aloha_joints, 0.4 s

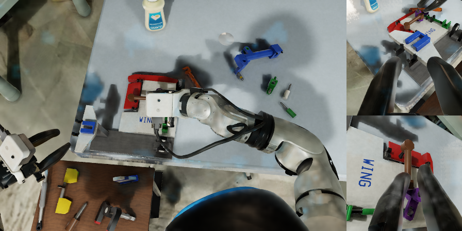R joints -61 -38 46 -3 14 42 20, 374 -10 73, 59 53 -61, 80 -32 50, 17. L joints -46 67 -33 40 -55 -16 -74, 327 205 123, 39 -84 -38, -92 -38 -10, 26. Camera 111 33 661, 33 -11 -94, -32 -95 0
[-0.795, 1.178, -0.570, 0.698, -0.952, -0.284, -1.284, 0.34, -1.068, -0.668, 0.808, -0.056, 0.249, 0.733, 0.355, 0.22]

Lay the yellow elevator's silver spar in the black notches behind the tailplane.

[-0.507, 1.135, -0.255, 0.772, -0.894, -0.323, -1.275, 0.34, -1.068, -0.668, 0.808, -0.056, 0.249, 0.733, 0.355, 0.21]
